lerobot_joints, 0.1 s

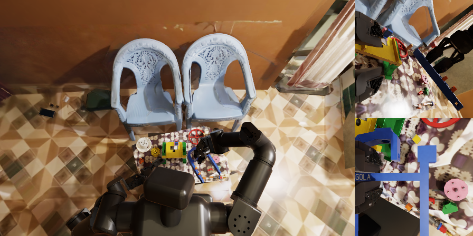R joints -104 -32 145 -104 140 -11 -35, 326 -145 142, -24 18 -95, -87 -48 13, 14. L joints 19 43 -28 -96 -18 -27 -9, 288 73 137, 53 -78 -32, -79 -31 -53, 39. Camera 35 -27 1405, 43 2 -90, 2 -100 -1
{"right_j1.pos": -103.8, "right_j2.pos": -31.6, "right_j3.pos": 145.0, "right_j4.pos": -103.5, "right_j5.pos": 139.7, "right_j6.pos": -11.3, "right_j7.pos": -34.9, "right_grip.pos": 17, "left_j1.pos": 19.1, "left_j2.pos": 42.5, "left_j3.pos": -28.0, "left_j4.pos": -96.4, "left_j5.pos": -18.4, "left_j6.pos": -26.6, "left_j7.pos": -9.1, "left_grip.pos": 47}

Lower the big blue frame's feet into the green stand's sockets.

{"right_j1.pos": -103.7, "right_j2.pos": -29.0, "right_j3.pos": 142.4, "right_j4.pos": -103.6, "right_j5.pos": 141.5, "right_j6.pos": -3.4, "right_j7.pos": -39.6, "right_grip.pos": 0, "left_j1.pos": 16.1, "left_j2.pos": 48.2, "left_j3.pos": -27.2, "left_j4.pos": -100.0, "left_j5.pos": -26.3, "left_j6.pos": -29.6, "left_j7.pos": -10.7, "left_grip.pos": 48}
